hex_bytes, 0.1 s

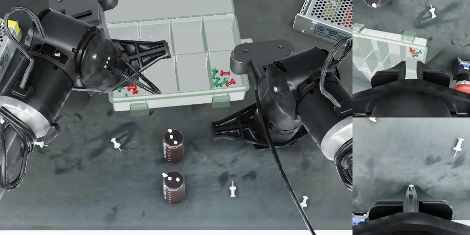R 122 837 426, -7 98 17, -98 -4 -17, 7. L -74 774 490, 17 89 41, -96 25 -15, 18. Camera 853, 0 88 48, 100 0 0

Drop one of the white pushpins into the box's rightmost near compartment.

71F83C74F7D8746800FFF8D789785B7818836D6B34
